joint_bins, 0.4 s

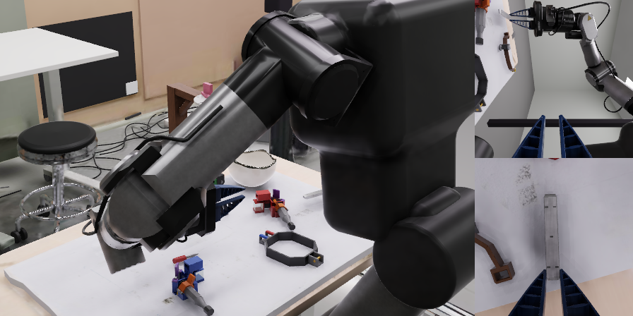R joints -21 -63 28 -70 90 -62 7, 339 -371 34, 9 36 -93, 97 -26 0, 14. L joints -27 47 -52 -71 -24 -72 -53, 261 55 189, -9 -100 -3, 0 -3 100, 14. Camera -554 884 768, 65 -65 -40, -71 -70 0

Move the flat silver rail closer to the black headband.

135 106 119 99 120 120 146 0 128 128 128 128 128 128 128 33
